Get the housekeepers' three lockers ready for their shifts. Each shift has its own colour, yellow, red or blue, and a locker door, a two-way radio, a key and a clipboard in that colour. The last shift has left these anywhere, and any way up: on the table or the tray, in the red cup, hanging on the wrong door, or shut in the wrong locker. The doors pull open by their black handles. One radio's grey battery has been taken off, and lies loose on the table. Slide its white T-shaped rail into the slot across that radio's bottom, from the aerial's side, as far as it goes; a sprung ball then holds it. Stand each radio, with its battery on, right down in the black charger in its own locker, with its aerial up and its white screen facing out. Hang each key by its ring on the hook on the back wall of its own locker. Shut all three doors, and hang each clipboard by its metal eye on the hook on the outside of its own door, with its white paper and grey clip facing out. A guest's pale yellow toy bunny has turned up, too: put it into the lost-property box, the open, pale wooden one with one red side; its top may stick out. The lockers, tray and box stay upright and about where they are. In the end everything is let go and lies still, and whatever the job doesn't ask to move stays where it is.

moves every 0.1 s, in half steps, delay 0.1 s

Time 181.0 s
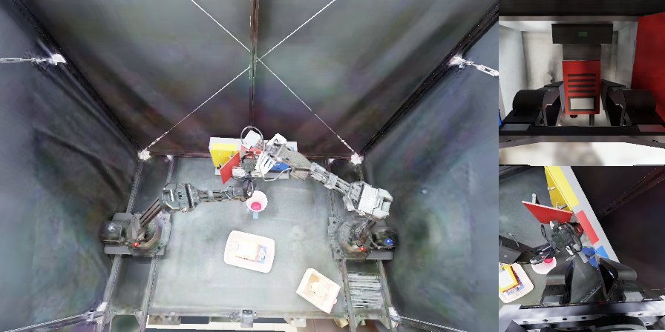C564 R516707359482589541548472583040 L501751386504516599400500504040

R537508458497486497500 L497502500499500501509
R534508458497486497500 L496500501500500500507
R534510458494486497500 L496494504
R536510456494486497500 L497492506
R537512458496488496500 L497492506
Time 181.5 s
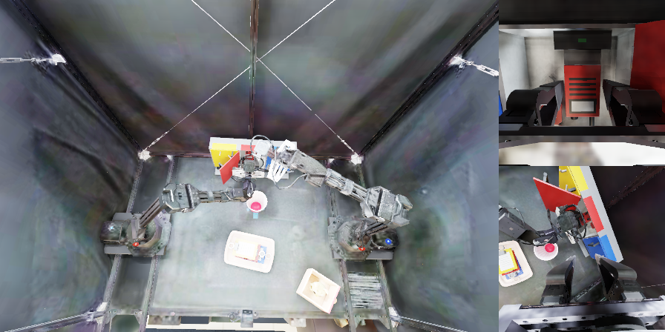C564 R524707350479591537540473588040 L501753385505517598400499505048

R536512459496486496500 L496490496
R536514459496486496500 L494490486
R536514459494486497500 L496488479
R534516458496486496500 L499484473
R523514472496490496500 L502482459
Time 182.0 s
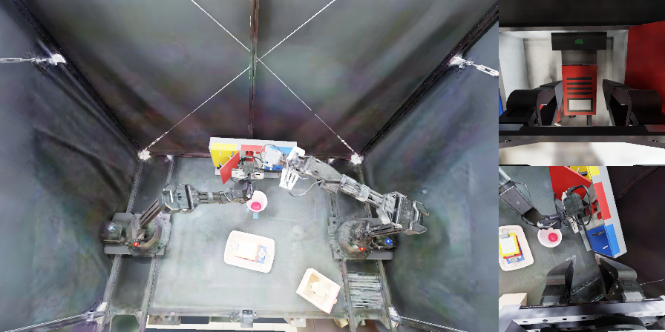C564 R532707342477591533531475591040 L499753382503517598400499503048

R507514484497496497500 L505478445
R501516493 L508476434
R500516494 L512474427
R499514496 L513456436
R499514499 L512440449
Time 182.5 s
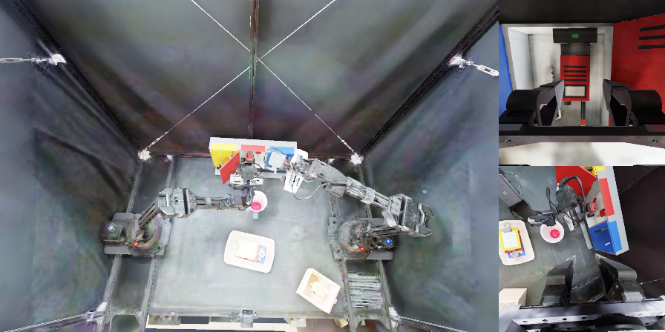C564 R533708341477592533530475592040 L499749372502517598400499502048

R497512497 L512430455497506503500
R499508499 L513428453494508506500
R499506499 L515430444490516510500
R500504500 L516430436487520513500
L513422417479532521500
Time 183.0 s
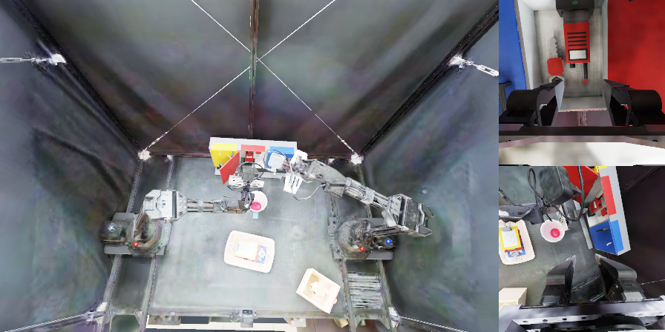C564 R533709341478592532530475592040 L499735365506523597401493508048

L508416402473542530500
L498414398469548531500
L491422402467550532500
L484434418466550531460
L481444429466548531460
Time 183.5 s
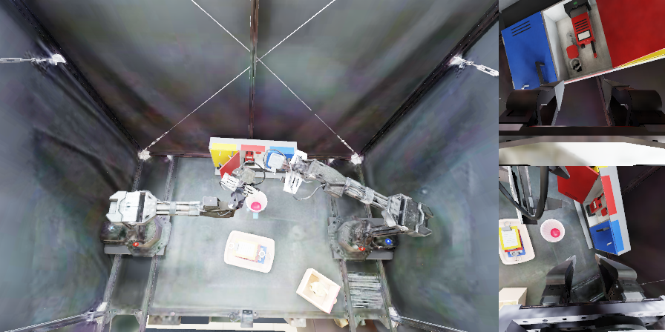C564 R533709341478592532530475592040 L496717345527552581416471546024

L482454442466548528467
L486458452464548524486
L490458470465546518500
L493460479466544517500
L497462491466546514500
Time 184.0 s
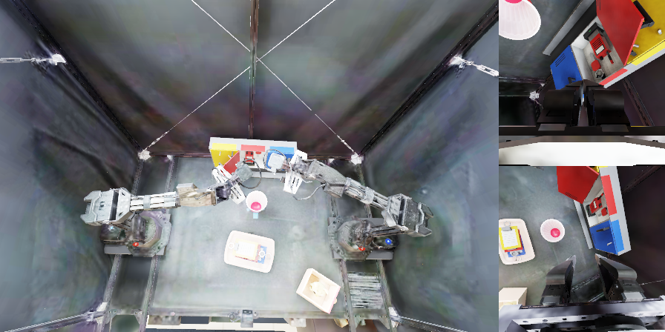C564 R533709341478592532530475592040 L491712338536575555443471577000

L501466499467548512500
L503468514469548508500
L505472523470550507500
L507484538475554505500
L504490547476558504500
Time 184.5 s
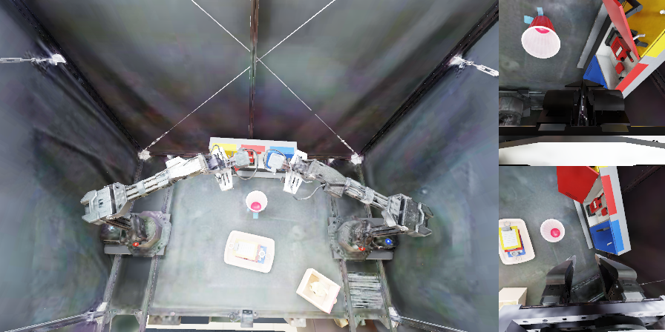C564 R533709341478592532530475592040 L487706342541589518486486598000

L494498562479560501500
L487504572482562498500
L471514582486564497500
L460520585487566496500
L446530582490564496500
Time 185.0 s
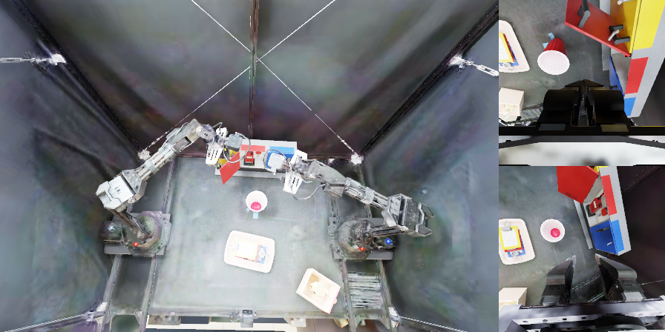C564 R533709341478592532530475592040 L479709357541591490531497595000

L437536576492562494500
L457544551494548494500
L480550528496534496500
L510552501497518497500
L526556486496510499500
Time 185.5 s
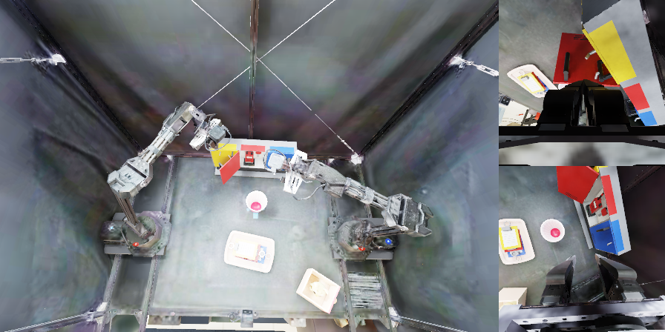C564 R533709341478592532530475592040 L467717368536590475559499581000

L527540487497506497500
L526522489499506496500
L521510490
L520506492
L520504492
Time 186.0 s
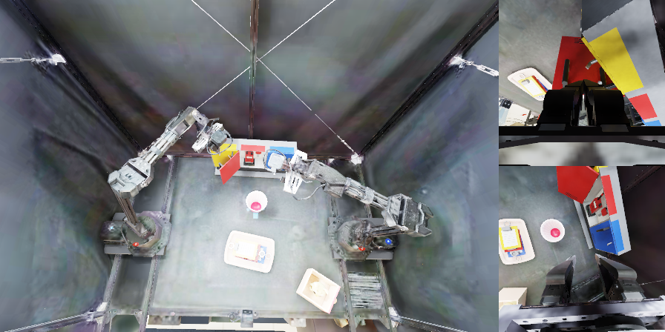C564 R533709341478592532530475592040 L468722367536590474559500581000

L520504492
L516504493
L509504497
L504502501
hold
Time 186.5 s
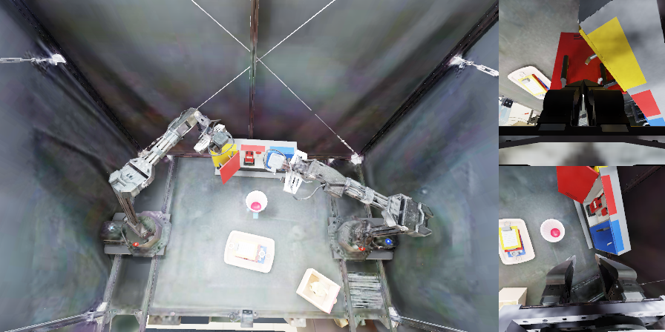C564 R533709341478592532530475592040 L470723366536589473561500579000

hold
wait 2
R472514488496482493500 L506508497
R446532474492466486500 L509516494
R417548456487450482500 L509524489
R403558441486440480500 L507528484
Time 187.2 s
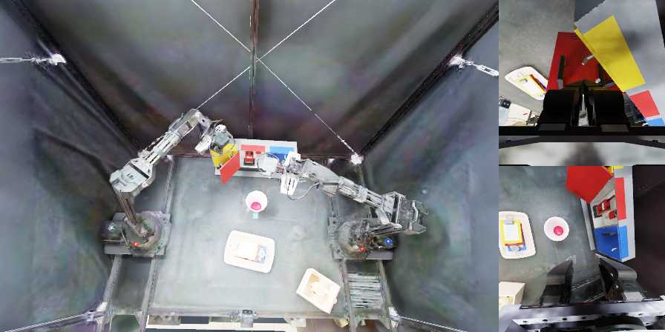C564 R525715337480595524512478597040 L472725366537589473561498579000

R400564433485434482500 L507530484
R402566429483434483500 L506528486
R407568423482434484500 L507524484500496503500
R413570420482436487500 L509520480500492503500
R421572415480436489500 L513510476500476500500
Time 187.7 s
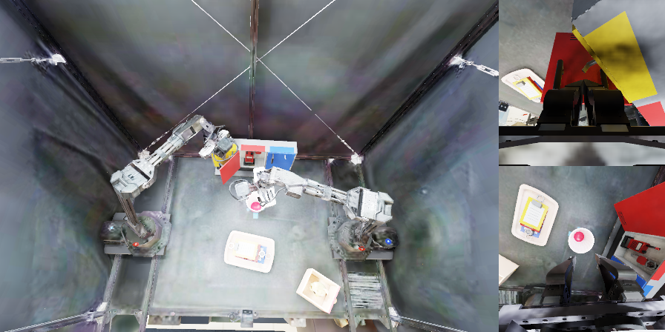C564 R505732322489599502460493591040 L475731363537589473560500580000

R426572410479434490500 L517500469500462500500
R433572406479434493500 L529492466501446499500
R440574405477436494500 L537492461503436500500
R447576403476436496500 L547492465503430500500
R453576401476436498500 L551494469503430500500
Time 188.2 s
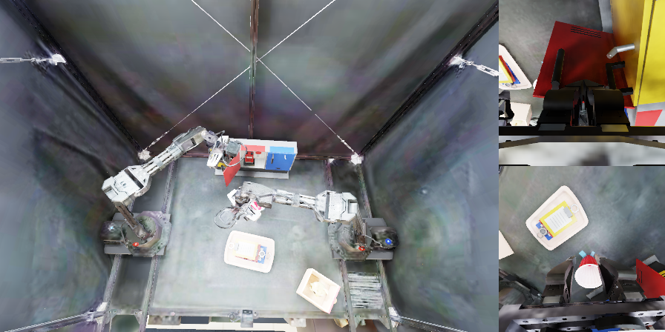C564 R491752302501598482421511560040 L483732358544589491520501598000

R461574401473438501500 L551494481504434499500
R468570402473440501500 L550494490504436499500
R479560419477456503500 L547496499504438499500
R488550436484470504500 L547494507506438500500
R493522462490484504500 L548496517506438500500
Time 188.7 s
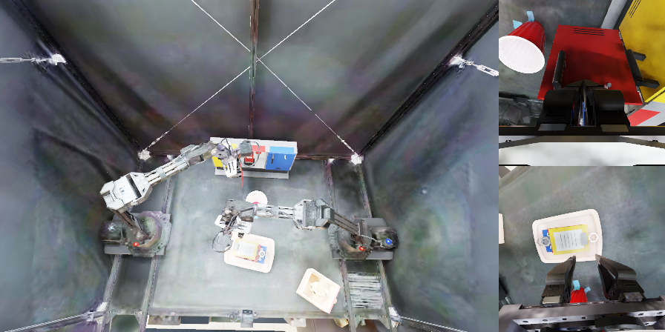C564 R486771283512594467404520522040 L495732357541590516462501592000

R496502482496492504500 L549496524506436500500
R497490491 L548494534506432500500
R497486494 L546494541507430501500
R497486494 L539494551506428503500
R499486493 L534494557506426503500
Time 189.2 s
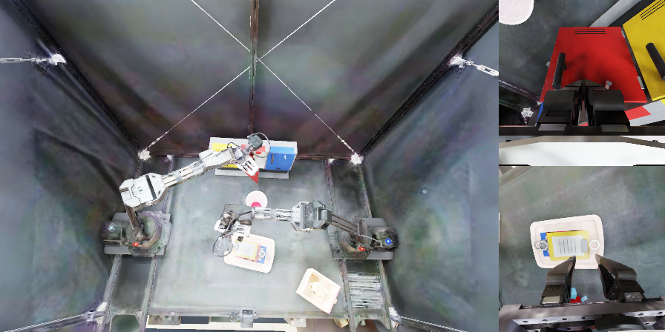C564 R486772282512594467404520520040 L504732363528590534422501563000

R497486494 L519492557506434503500
R497488497 L511490551507446501500
R497488497 L504488544507456501500
R499490499 L501488541506462500500
R499490499 L497488528506476500500
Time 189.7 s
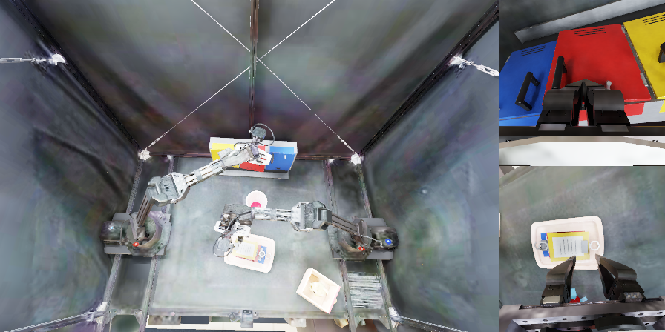C564 R485771281512593466404519519040 L508733372511590542403500525000

R497492500 L493488518504488501500
R500496500 L494486511506494500500
L494486511506496500500
L493488513504496499500
L493488513
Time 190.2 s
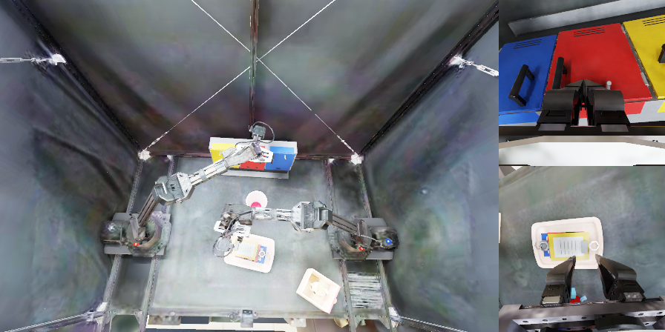C564 R485770281511593466404518519040 L508733373509590543403499523000

L494488508
L496490507
L497490506
L496492504
L496492504
